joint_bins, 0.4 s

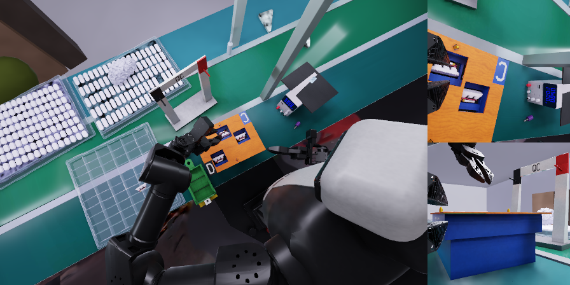R joints 49 -27 1 -108 -84 28 46, 187 -107 113, 66 75 0, 0 0 -100, 19. L joints -39 64 -46 -129 41 49 -42, 367 84 216, 4 -69 -72, -99 -11 5, 19. Camera 227 192 927, 16 -10 -98, -53 -85 0

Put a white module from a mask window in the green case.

128 128 128 128 128 128 128 56 66 100 60 120 188 174 208 50
